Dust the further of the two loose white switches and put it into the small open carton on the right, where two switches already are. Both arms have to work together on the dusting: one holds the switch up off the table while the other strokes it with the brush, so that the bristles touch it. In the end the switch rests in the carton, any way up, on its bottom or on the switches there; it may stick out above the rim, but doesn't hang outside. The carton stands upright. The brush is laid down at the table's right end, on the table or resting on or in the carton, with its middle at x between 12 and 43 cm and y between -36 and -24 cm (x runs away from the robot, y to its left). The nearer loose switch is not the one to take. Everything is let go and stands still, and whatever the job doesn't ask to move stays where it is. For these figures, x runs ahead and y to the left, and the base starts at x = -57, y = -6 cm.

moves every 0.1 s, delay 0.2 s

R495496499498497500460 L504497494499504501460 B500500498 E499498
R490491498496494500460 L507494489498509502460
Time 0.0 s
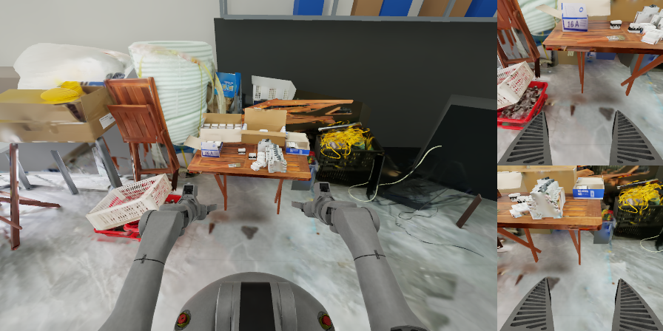C535 R566661410500564577600502498119e554603263 L450663408501564577600499499119e437604260 E500533

R485483498495491500460 L509492481496514503460
R482479498493489500484 L510490476495517503471
R481477498493488500493 L511488475495518504479
R482476499493488499500 L510488475496518504495
R483477498493488499500 L510488475496518504500
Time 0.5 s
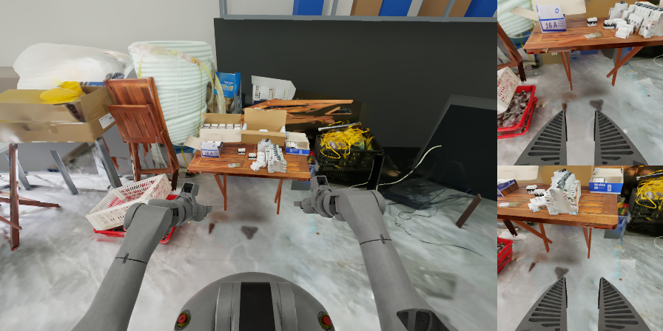C535 R559657407490571570599503512059e559602269 L456658401515568572597502478048e427601260 E500533

R483476498493488499500 L509488475496518504500
R482476497492489499500 L510487476495518504500
R486476497491490497500 L510486477496518505500
R481473494490491496500e559451550 L509485478496518505500
R478469492488491495500e546444554 L509486477496518504500
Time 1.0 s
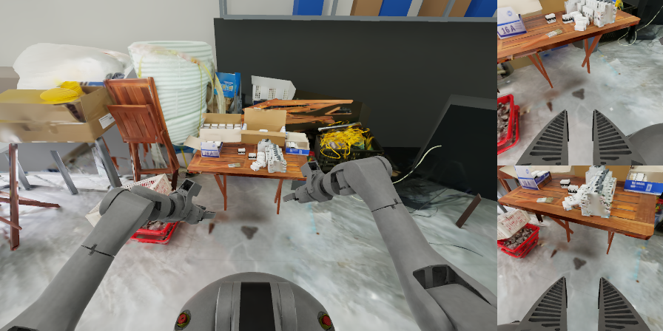C535 R545648405475578557594507532059e573595282 L463652388533574559585505447045e409591262 E500533

R474467492489494495500e527446553 L508485478496517504500
R472465494490498494500e508452549 L510484479497518504500
R468468496492502494500e485465540 L511483480497518504500
R463471497494505494500e469476532 L510483480497518504500
R456477495496507494500e494466529 L511481481497518504500
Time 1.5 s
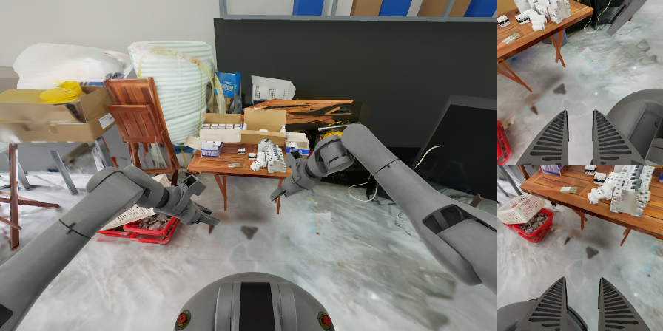C535 R531641399473587542591509540059e584580298 L470646375544580540564504423045e396577269 E500533

R454483494497508495500 L511481482497518504500
R468479503499512494500e522422539 L511480482497518503500
R470474508500514494500e504414541 L511480483498518503500
R475473511501513495500e490425534 L508484487499514503500e494470517
R479472515503510496500e481440525 L505487493499510502500e495473514
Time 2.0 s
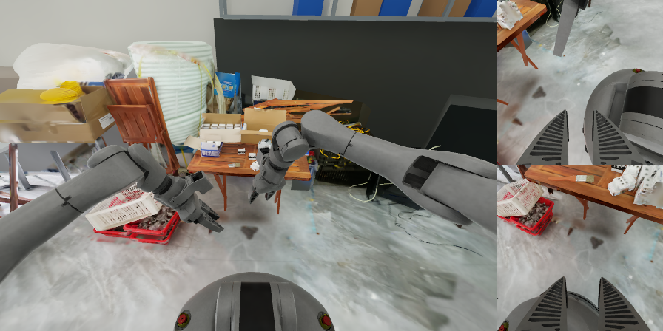C535 R509638391484593534595505532059e583563311 L477639362549585519535500406045e391563278 E500533

R486473517504505498500 L500489501500505501500
R493486508 L499493504
R500497503
hold
hold
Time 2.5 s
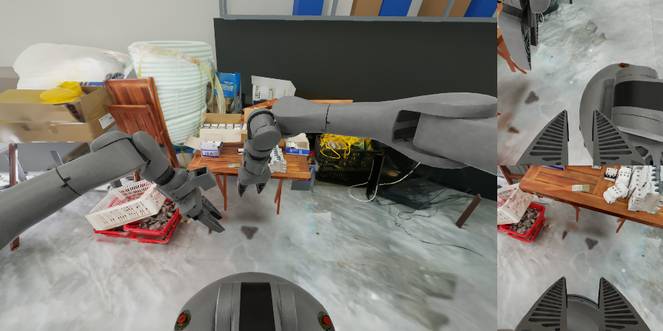C535 R502631394492593536598500522059e579543320 L478635360548587512524500403045e390554284 E500533

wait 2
B505501500
B510501500
B515501500
B519502500
B521502500
B522503500
B522503500
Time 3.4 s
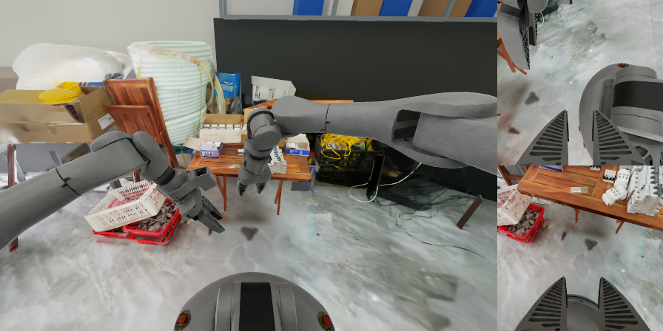C535 R502631394492593536598500522059e579543320 L479635359548587511523500403045e390554283 E500533

B522503500
B522503500
B522503500
B522503500
B521503500
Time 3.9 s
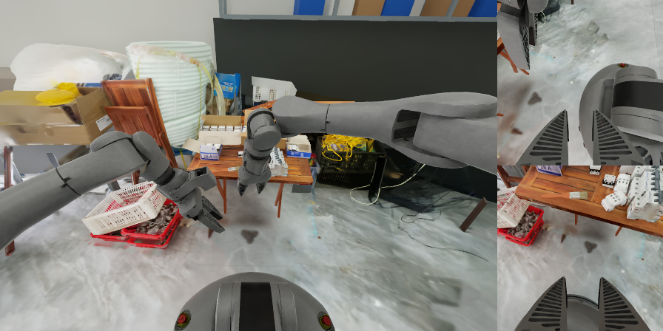C535 R502631394492593536598500522059e579543320 L479635359548587511523500403045e390554283 E500533

B521503500
B521503500
B522503500
B522503500
B522502500
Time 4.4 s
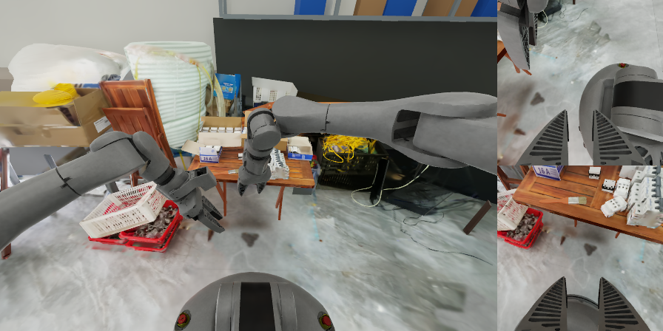C535 R502631394492593536598500522059e579543320 L479635359548587511523500403045e390554283 E500533

B522502500
B522502500
B522503500
B522503500
B522503500
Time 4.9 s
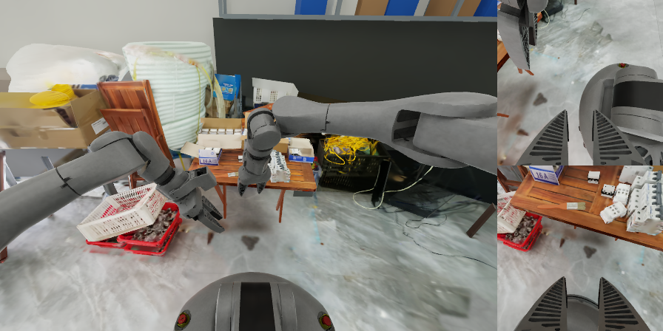C535 R502631394492593536598500522059e579543320 L479635359548587511523500403045e390554283 E500533

B522503500
B522503500
B522503500
B522503500
B521503500
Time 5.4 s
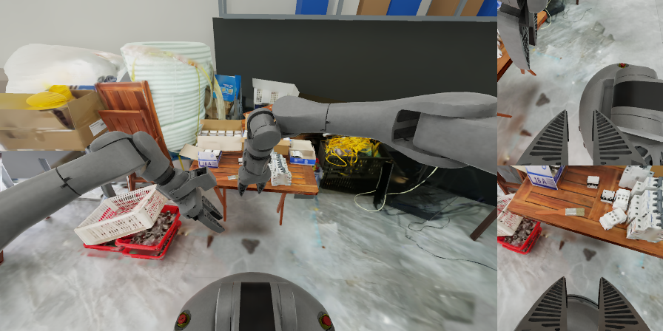C535 R502631394492593536598500522059e579543320 L479635359549587511523500403045e390554283 E500533

B521503500
B521503500
B522503500
B522503500
B522503500
